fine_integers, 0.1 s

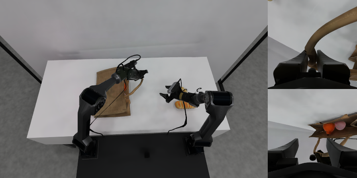R 340 -169 145, 55 66 -50, -77 64 -1, 62. L 427 -16 196, 39 -42 -82, -7 87 -49, 15. Camera -144 33 1092, 47 0 -88, -2 -100 -1
34037,-16876,14540,-9150,19386,5182,6216,42736,-1599,19597,-2364,26742,-6737,1532

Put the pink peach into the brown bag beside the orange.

33641,-16903,14390,-9017,19552,5238,6199,42756,-1330,18148,-2519,26913,-6497,4239
